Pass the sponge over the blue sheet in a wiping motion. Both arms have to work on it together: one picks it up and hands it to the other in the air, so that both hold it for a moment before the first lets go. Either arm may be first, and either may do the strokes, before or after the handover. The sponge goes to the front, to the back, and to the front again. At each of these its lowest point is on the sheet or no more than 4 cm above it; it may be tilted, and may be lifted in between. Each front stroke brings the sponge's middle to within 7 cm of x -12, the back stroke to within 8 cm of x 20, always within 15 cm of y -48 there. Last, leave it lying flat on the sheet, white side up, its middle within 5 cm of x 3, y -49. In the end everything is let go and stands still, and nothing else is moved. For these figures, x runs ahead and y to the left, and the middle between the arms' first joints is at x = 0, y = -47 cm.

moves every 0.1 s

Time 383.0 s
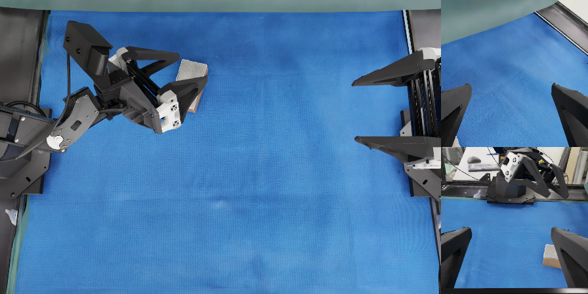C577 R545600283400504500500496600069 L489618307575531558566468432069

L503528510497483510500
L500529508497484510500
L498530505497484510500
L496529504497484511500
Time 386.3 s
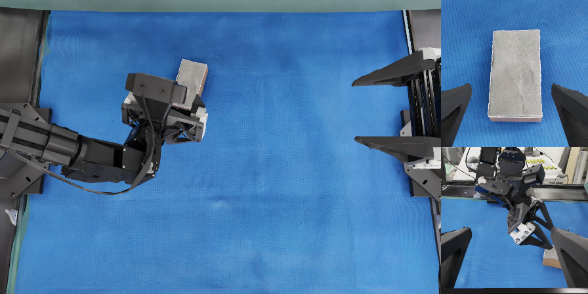C577 R545600283400504500500496600069 L480651311520558579597501475069

L501497500
L500498500
hold
hold
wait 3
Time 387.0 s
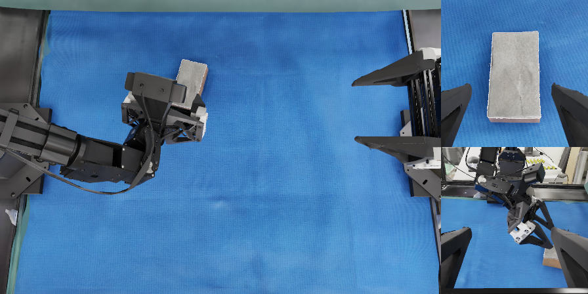C577 R545600283400504500500496600069 L480651311521557579597501474069

hold
L501504501
L502508502
L503520506499501500500
L504531510
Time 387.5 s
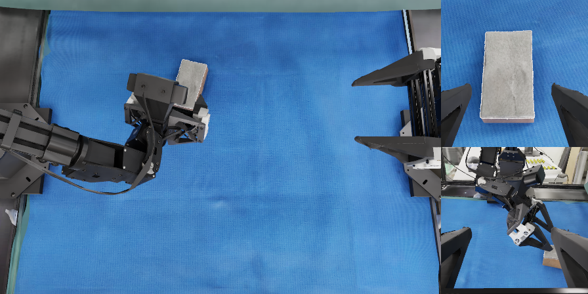C577 R545600283400504500500496600069 L482653311523557579596499473069

L502538515
L500540518500500503500
L498535516501500503500
L496530513
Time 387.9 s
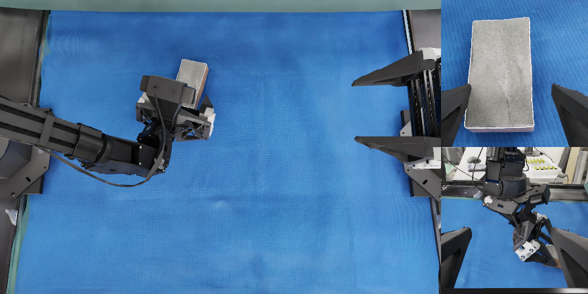C577 R545600283400504500500496600069 L484663315524557579596498471069

L495522509
L495517507
L494513506499498502462
L494510505499498502462
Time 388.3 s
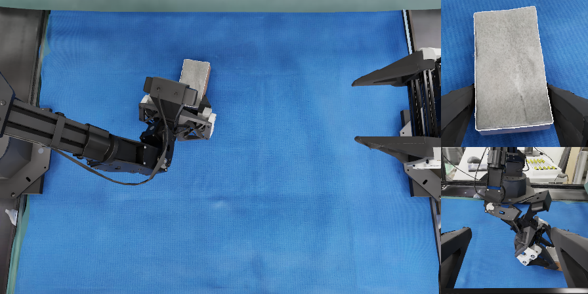C577 R545600283400504500500496600069 L485666316525557578596499471052

L494508505500498502475
L494508505500498502486
L494508505500498502486
L494507505500498502486
R498502500500500499500 L495501504500500502490
R495504500500500498500 L495494503
R490509500499500495500 L499485496500508502490
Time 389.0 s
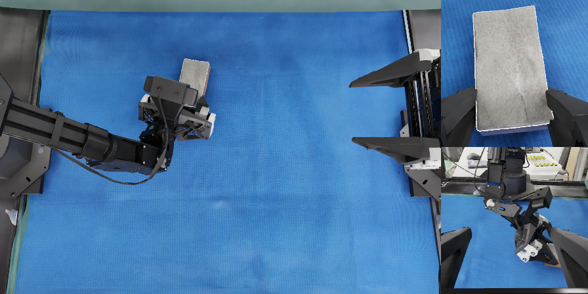C577 R545602283400507500500496600069 L484665315525557578595500469047

R485512501499500493500 L503477489499515501490
R481513501499500492500 L505479484499520501490
R480512501499500492500 L507483481500522501490
R480513500499500492500 L508488480500523501490
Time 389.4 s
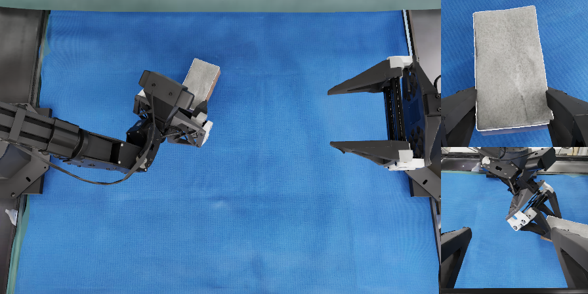C577 R539609283402519500500497600069 L488657310543557570586500448047

R480513500499500493500 L508491480500523501490
R481513500499500493500 L507494480500523501490
R481513500499500493500 L507495479500523501490
R482514500499501493500 L508496479500523501490
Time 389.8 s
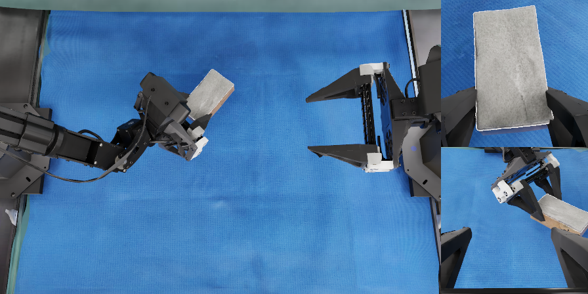C577 R534617283405530500500498600069 L492653303561557555567500426047

R482514500499501494500 L507496479500523501490
R483515499499500494500 L507498480500522501490
R483515497500499494500 L507498482500522501490
R483514497500499495500 L507500484499522502490
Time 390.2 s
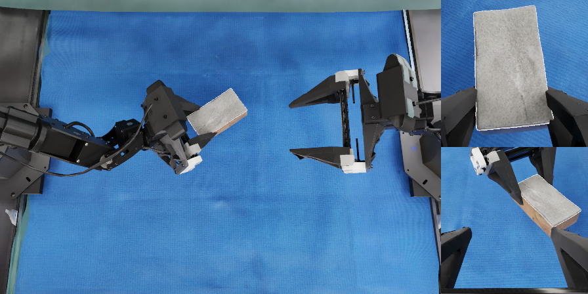C577 R529626284409541501501499600069 L496651294574556536543500410047

R484515498500500495500 L506500485500522502490
R485514497500500495500 L505501486500520502490
R487512496500499496500 L504502487500518502490
R489507496500499497500 L502502491500514502490
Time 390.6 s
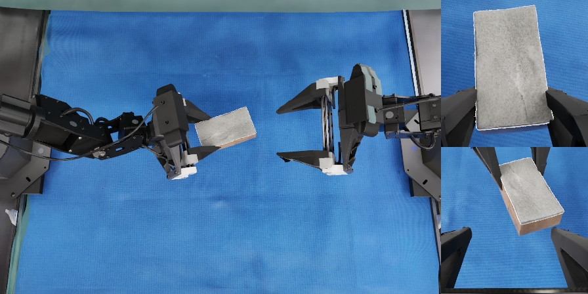C577 R526634284413549501501500600069 L499650287581557516519499402047

R491504496500499498500 L501503494501511501490
R491502496 L501503497501508501490
R492501496500499500500 L500503498500507501490
R492499496500499500500 L500504499500505502490
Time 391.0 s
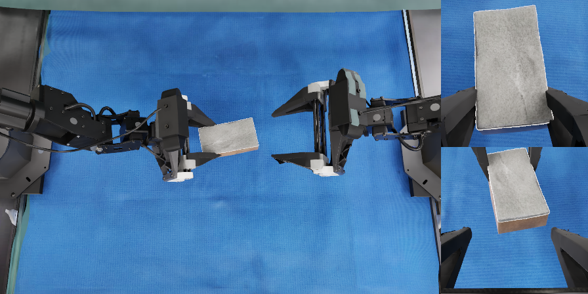C577 R524638284415553501502500600069 L500650284582557506507500400046

R493498496 L501503500500505502490
R493499496500499500500 L502502499500505501490
R493499496500499500500 L503501499500505501490
R494496496 L503501501
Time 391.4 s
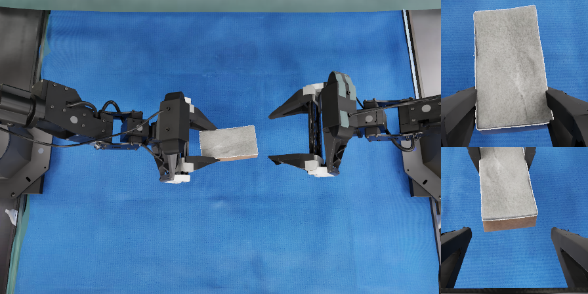C577 R523641284417555501502501600069 L500650282582558500499501400046

R495493496 L503501504
R496492497 L502500505
R496491497501498503500 L502501506
R496491496501498503500 L502501506
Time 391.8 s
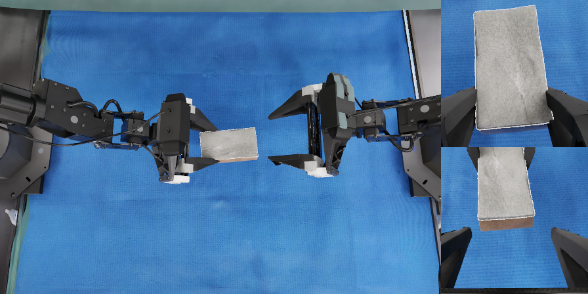C577 R523641284417555501501500600069 L500650281581558499498501400046

R496491497 L502501506
R496491497 L502501506
R496491497 L502501506498497500490
R496491497 L502501506498497500490
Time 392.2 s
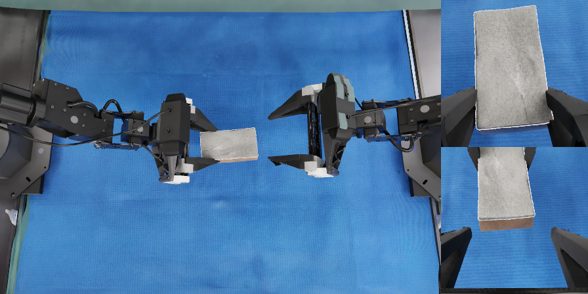C577 R523641284417555501501500600069 L500650281581558499498501400046

R496491497 L502501506
R496491497 L502501506
R496491498 L502501506
R497494498 L502501506
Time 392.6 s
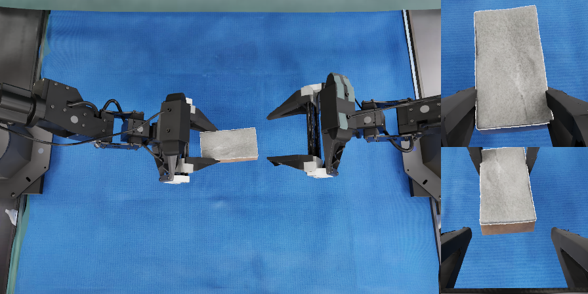C577 R522640284416554501501500600069 L500650281581558499498501400046

R498495499 L502501506
R499496499 L502501506
R499496499 L502500505
R499496499 L501501503
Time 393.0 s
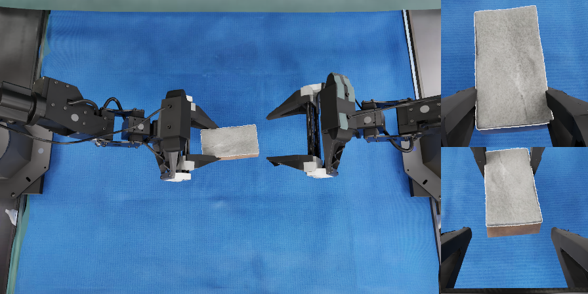C577 R522640283416554501501500600069 L500650282582558500499500400046

R499496499 L500502501
R499496499 L500502500
R500497499 L500502500
R500497499 L500502500
L500502500
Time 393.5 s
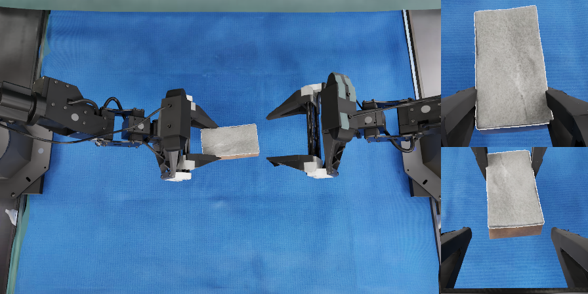C577 R522639283416554500501500600069 L500650283582557500500500400046

L500502501
L500502501
L500502500
L500502500
L500502501
L500502500
R498501501500499499500 L500502501
R497502502 L500502500
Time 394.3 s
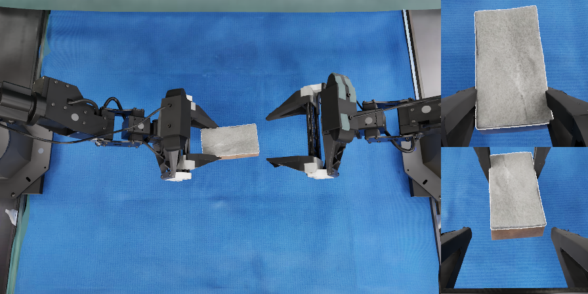C577 R522638283415553499499500600069 L500650283582557500500500400046

R493507503500497498500 L500502500
R489512505500495497500 L500502500
R482518506500494496500 L500502500
R480521506501495496500 L500502500
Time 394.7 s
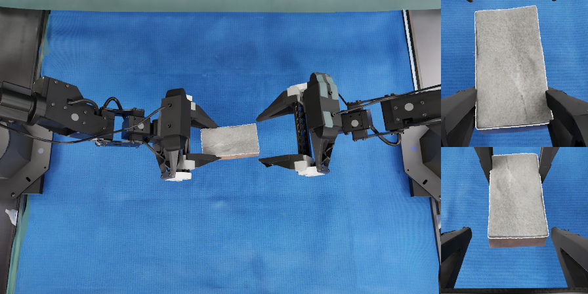C577 R517642283417556494493500600069 L500650283582557500500500400046

R485517504501496497500 L500502500
R487514502 L500502500
R488513502 L500502500
R489513503499501498500 L500502500
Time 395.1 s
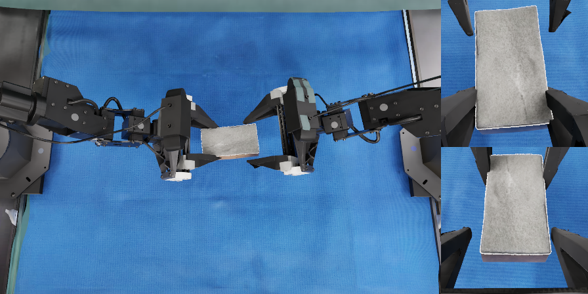C577 R513646283418557492490500600069 L500650283582557500500500400046

R490511502 L500502500
R492509502 L500502500
R495508502 L500502500
R495508501 L500502500
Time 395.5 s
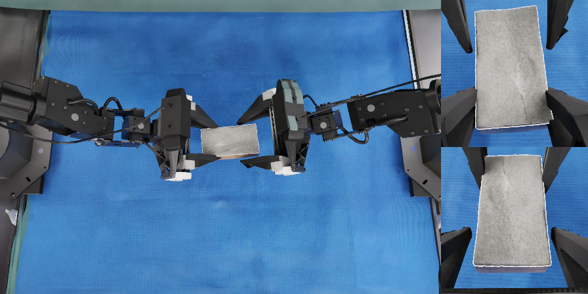C577 R510649284419558492491500600069 L500650283582557500500500400046

R494507501 L500502500
R493507500 L500502500
R495507500 L500502500
R498505499500499499462 L500502500
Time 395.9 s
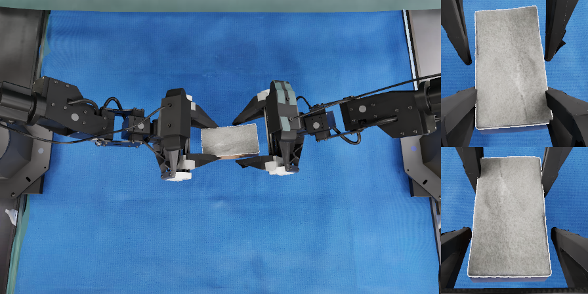C577 R508650284419558493491500600063 L501650283582557500500500400046

R500503500500499499462 L500502500
R500503500499500499474 L500502500
R501503500499500499485 L500502500
R500502500499501500485 L500502500
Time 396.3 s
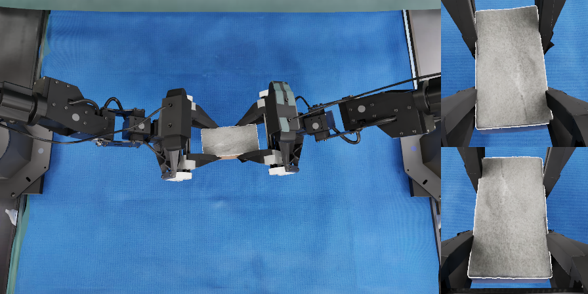C577 R508651284420559492490500599046 L501650283582558500500499400046

R500501500499501500485
hold
hold
hold
hold
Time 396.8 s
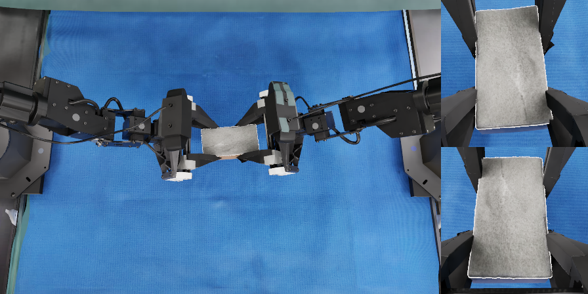C577 R508651284420559492490500600046 L501650283582558500500499400046

L499501500500501500524
L499501500500501500524
L499501500500500500517
R501502500
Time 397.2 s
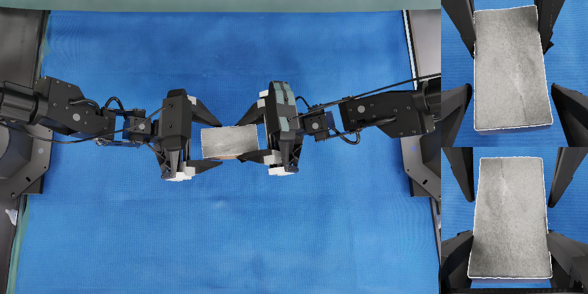C577 R508651284419558492491500600046 L501650283582558500500500400068

R501502500
R501502500
R501502500
R501502500 L495497500
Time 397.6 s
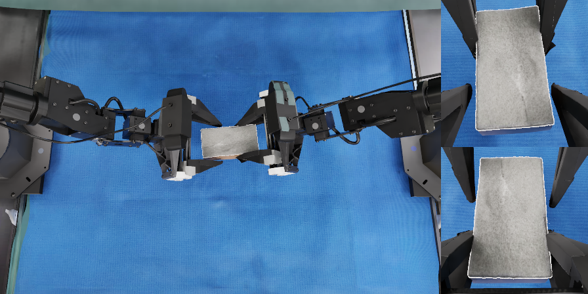C577 R508651284419558492491501600046 L501650283582558500500499400068

L490495500500500499500
R501508499 L479488500501500497500
R502515498 L472481500500500495500
R506524489 L473478499500500495500
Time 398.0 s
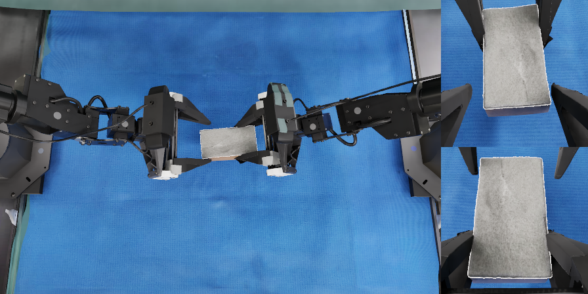C577 R507653283419558492491501600046 L494647283583555500500500400068

R510530479 L476479499500500495500
R512532474 L479481498500501496500
R512527469500497499490 L481481498500501495500
R511522465500496499490 L482480498500501495500
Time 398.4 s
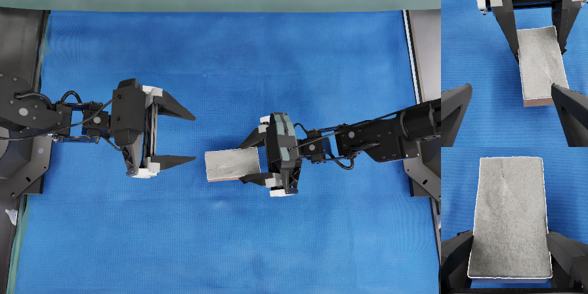C577 R510662273419558490488501599046 L488639283587550500500501400068

R511518464501495499490 L483479498499500495500
R509513464501493499490 L485474498499500494500
R508510466501493498490 L487469499499500493500
R506506480501495499490 L490467499499500492500
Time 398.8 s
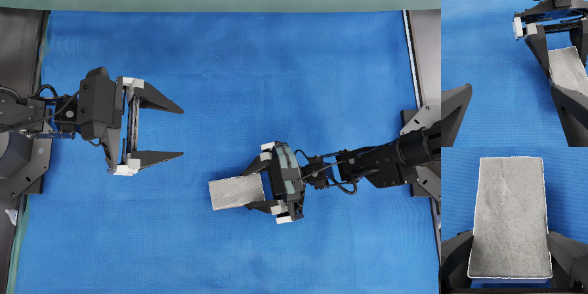C577 R512666261420558484481501598046 L484629283591542500500501400068

R503502493 L493467499499500492500
R501500514501503500490 L496474499499500494500
R501501529501507499490 L498480499499500495500
R501501542501510499490 L500489499
